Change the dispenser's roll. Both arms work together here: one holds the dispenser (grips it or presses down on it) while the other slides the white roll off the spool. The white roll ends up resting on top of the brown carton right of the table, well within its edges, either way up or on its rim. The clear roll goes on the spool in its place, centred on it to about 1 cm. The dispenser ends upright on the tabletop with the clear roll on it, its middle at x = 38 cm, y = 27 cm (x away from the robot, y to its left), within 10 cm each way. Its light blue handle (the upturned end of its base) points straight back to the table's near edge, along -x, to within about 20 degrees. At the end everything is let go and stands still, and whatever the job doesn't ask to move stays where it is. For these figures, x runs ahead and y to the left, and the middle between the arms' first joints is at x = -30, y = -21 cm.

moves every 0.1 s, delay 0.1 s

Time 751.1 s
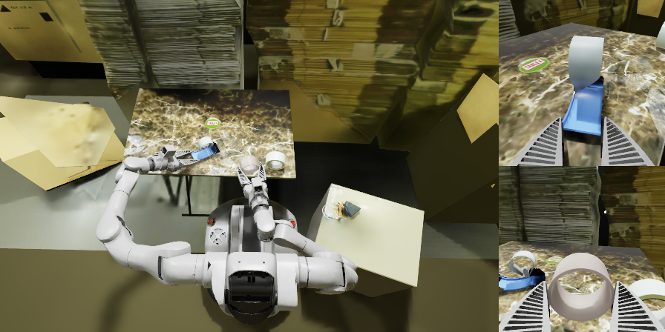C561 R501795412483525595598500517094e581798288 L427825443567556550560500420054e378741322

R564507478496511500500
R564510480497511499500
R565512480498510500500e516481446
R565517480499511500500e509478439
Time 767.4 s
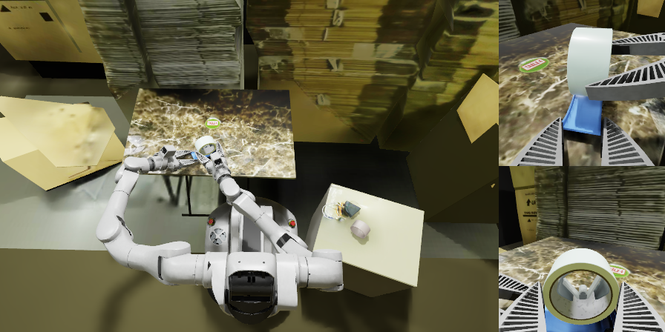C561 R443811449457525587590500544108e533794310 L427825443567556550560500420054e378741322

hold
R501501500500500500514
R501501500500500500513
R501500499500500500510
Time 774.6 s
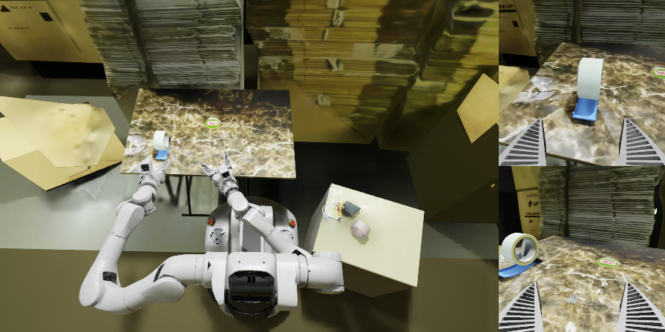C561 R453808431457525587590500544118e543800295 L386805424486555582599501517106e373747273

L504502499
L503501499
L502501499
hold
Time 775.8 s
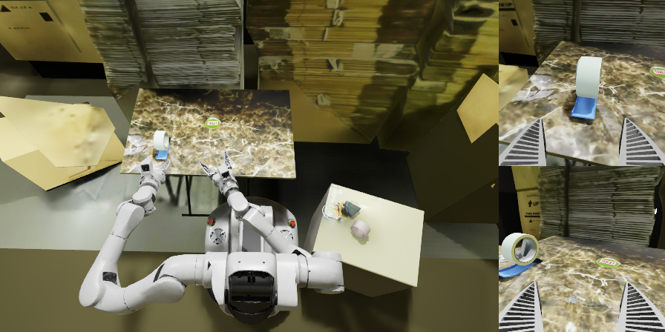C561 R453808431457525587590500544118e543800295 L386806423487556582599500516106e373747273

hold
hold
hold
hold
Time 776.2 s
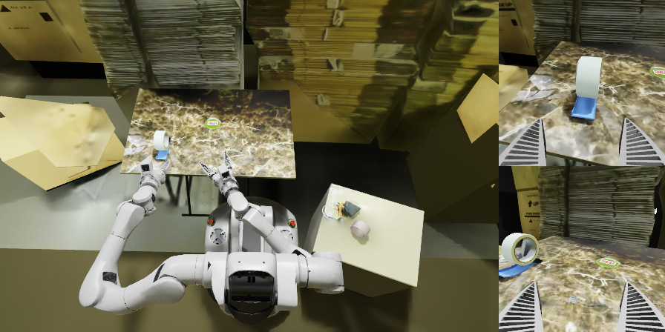C561 R453808431457525587590500544118e543800295 L386806423487556582599500516106e373747273

done
